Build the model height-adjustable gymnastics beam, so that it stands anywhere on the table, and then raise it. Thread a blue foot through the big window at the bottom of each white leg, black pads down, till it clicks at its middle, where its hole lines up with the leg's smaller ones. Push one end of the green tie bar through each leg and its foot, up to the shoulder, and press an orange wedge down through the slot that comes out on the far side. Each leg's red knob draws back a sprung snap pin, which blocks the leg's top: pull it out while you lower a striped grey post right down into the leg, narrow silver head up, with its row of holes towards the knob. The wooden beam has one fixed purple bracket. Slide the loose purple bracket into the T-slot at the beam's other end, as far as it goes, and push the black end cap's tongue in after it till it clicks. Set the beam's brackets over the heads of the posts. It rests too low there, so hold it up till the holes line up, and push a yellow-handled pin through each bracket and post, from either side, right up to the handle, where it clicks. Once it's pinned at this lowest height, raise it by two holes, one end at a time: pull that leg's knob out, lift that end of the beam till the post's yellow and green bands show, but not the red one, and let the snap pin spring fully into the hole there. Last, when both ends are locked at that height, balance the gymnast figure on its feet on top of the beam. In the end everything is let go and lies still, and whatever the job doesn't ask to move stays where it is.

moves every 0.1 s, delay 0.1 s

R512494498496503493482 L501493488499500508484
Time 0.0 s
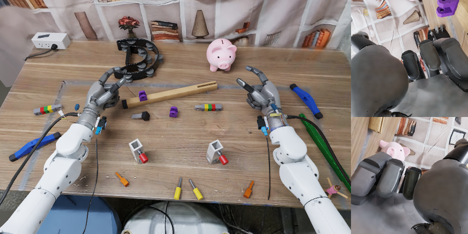C557 R552652387415491551455464418096e585634241 L451655389589481541470544585094e405634248

R525488495492505486482 L501485476498500516484
R532484493493505485477 L502485466499501518480
R530488492493504487484 L504491462499501517486
R523496492494503491495 L503498469499501512500
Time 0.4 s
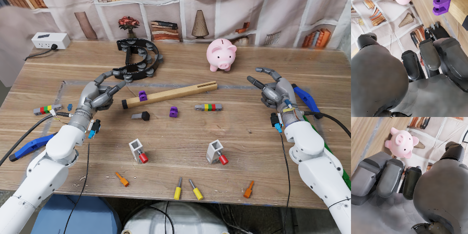C557 R563649385419511557443465426064e595628236 L450651380591501542461538584066e395630239

R525499493495503491484 L503501470499501510488
R530504492494504490483 L501504468499500512487
R536505492494504489495 L501505464499500513500
R520502495497502494500 L502503477499501508500
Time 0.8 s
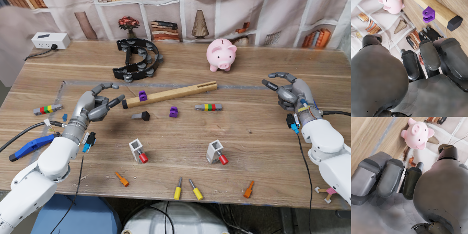C557 R574650381424528559434467432044e603621232 L450652367589517542455531584050e386624230

R520504495497502494492 L502506477499501507500
R527509493495503492492 L500509470499500510500
R536509493494504490500 L502512463498500512500
R523505495496503494500 L503508474498500508500
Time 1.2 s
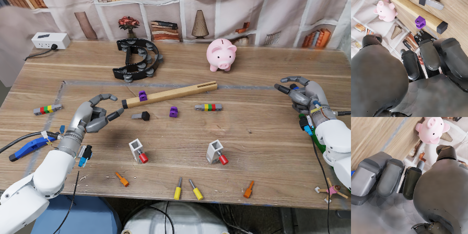C557 R585652379430539560429470437036e607617230 L450654356586529542451525584050e380618224

R523507495497503494500 L503509476499500508500
R528512494495503492500 L502513472499500511500
R535514493494504490500 L504517466498501512500
R525509495496503494500 L504511476499501508500
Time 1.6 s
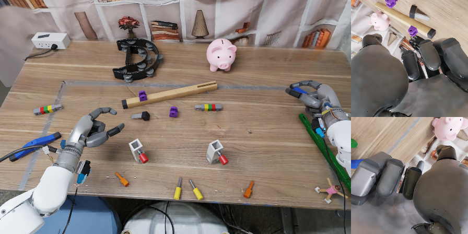C557 R595655377437550560423473442036e610612229 L450659345581542541448519583050e377612219

R524512496496503494500 L504512479499500508500
R529516495495503492500 L505516477499500511500
R534518494494504490500 L508520471497501512500
R523511496496502493500 L507514479498500508500
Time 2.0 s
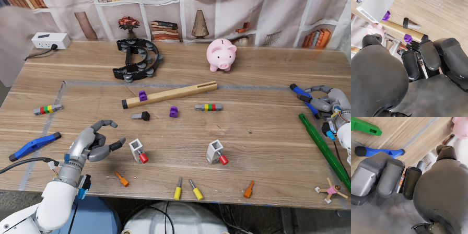C557 R606661374446560559418478447036e612609229 L451664336574554541445511583050e375609216

R522512498496502493500 L508513484499500508500
R528517498495503492500 L509517484498500510500
R532521496494505490500 L512520483498501511500
R522515497496503493500 L510512489499501507500
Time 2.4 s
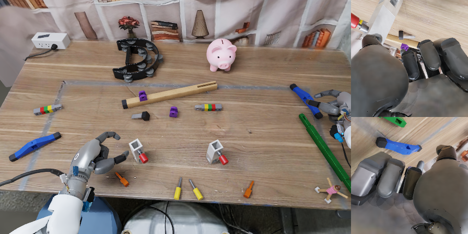C557 R617666373455570556414484452036e613608231 L453671330565565540444504583050e375610216

R519515499495503493500 L508508493499500504500
R522518500494503491500 L505506497500500504500
R521518501495503491500 L505506497499500503500
R514516500496503494500 L504505497499500502500
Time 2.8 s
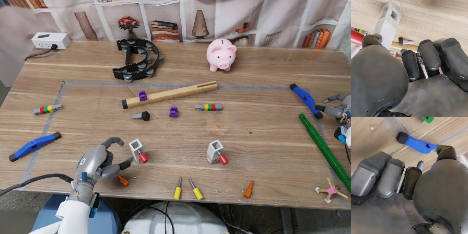C557 R626672372467578553410491456036e612608234 L456674327560570540444500583050e377612216

R510514500496503495500 L503502498
R509512502497502495500 L502501499
R507510503497502496500
R506509501498502496500
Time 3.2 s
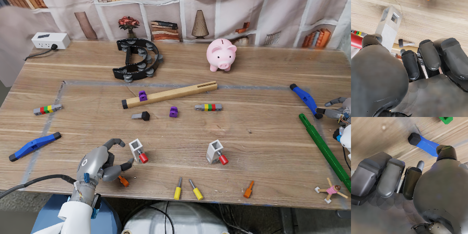C557 R630678372474583549409496460036e610609238 L456675326559571540444500583050e378613216

R504507501498501497500
R504508501498501497500
R505507501498501497500
R504507501498501497500
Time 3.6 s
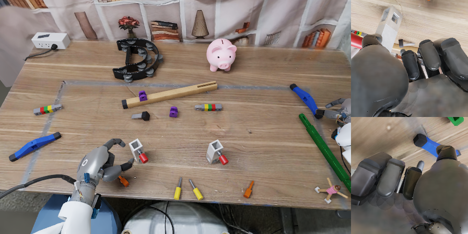C557 R632680373479585547408499461036e609610240 L457675326559571539444500583050e378613216

R504505501 Le502503496
R501503500 Le502503496
hold
hold
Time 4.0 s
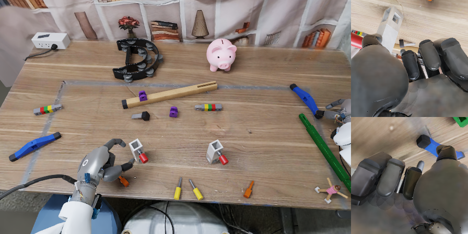C557 R633682373481587546407500462036e609611242 L457675326559570539444500583050e378614216

hold
hold
hold
hold
hold
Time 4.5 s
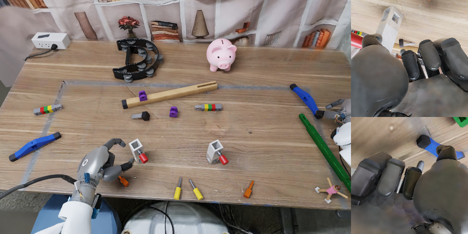C557 R633682373481587546407500462036e608611243 L457675326559570539444500583050e379615216

R498511509 L509509506
R497522517 L518518511501499501500
R496521515 L518518509
R500513508 L513514505
R501507506 L508509505
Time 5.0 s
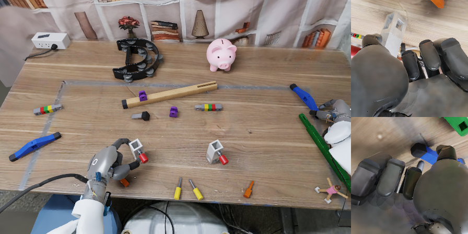C557 R632689378481587546408500462036e604615248 L462680330558571541443499582050e384622217

R499507505 L508508504
R500504503500500500487 L505505502500501500486
R501501501500500499487 L502502500500501500486
hold
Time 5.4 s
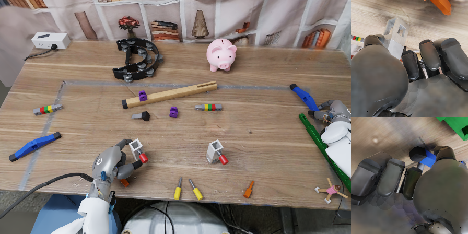C557 R631691379481587546408500462025e602616250 L464683331558571540444499583038e386624219

hold
hold
hold
R500499501500500500478 L501499500500500500465
R500499501500500500478 L501499500500500500465
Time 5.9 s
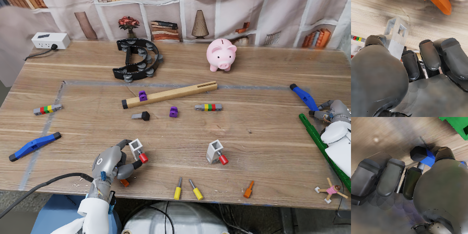C557 R632691379482587546408501462021e602616250 L464683331558571540444499583033e386624219

R500499501500500500484 L501500500500500500473
R500500500500500500484 L501500500500500500473
R500500500500500500484 L500500500500500500473
R500498500 L500498500
R500496500 L500496500
R500481500 L500481501
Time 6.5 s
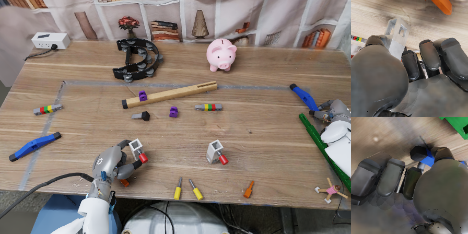C557 R632691379482587546407501462018e603615250 L464683331558571540444499583031e386624219

R500467500 L500467501
R500469502 L501467502
R497479502 L501477502
R498493499 L500490501
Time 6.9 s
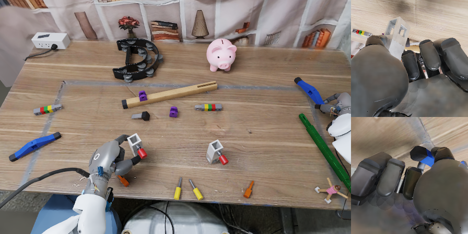C557 R632681380482587546407501462018e606612248 L464673331558571540444499583031e384621219

R500497500 L499495501
hold
hold
hold
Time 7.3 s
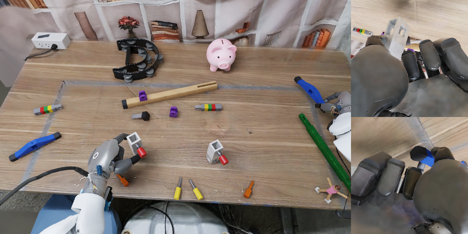C557 R632680380482587546408501462018e607611247 L464672331558571540444499583031e382620220

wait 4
R492487496503493497490 L505491500502507503490
R485475493506486494490 L508482501505514506490
R480470490507483493490 L510477503507517507490
R475471488507482493490 L511478503507517507490
R474473488507484494490 L512480502506516507490
